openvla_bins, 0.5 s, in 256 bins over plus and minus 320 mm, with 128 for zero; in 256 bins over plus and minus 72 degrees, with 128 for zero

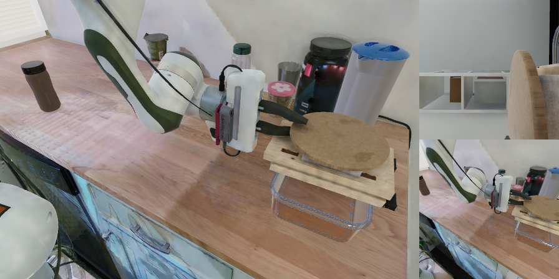R 185 -29 549, 88 28 -38, 1 79 61, 24. Camera 468, -1 -79 -62

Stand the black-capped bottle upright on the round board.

120 124 131 128 128 128 80
